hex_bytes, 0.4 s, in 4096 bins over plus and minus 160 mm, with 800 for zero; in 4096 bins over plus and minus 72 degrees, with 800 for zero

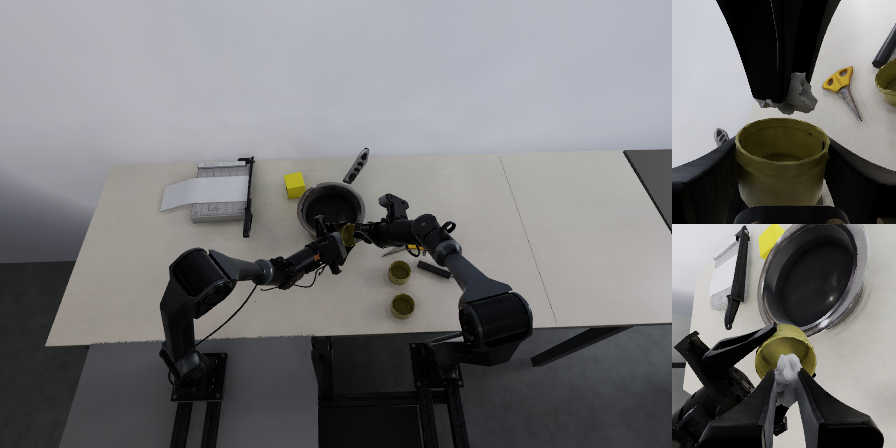R 67 841 493, -65 65 39, 74 66 12, 17. L 30 879 514, 70 31 64, 29 70 -65, 60. Camera 1031, 0 85 53, 100 0 0

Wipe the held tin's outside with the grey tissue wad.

814802988800801801FFF800800800800800800CBC
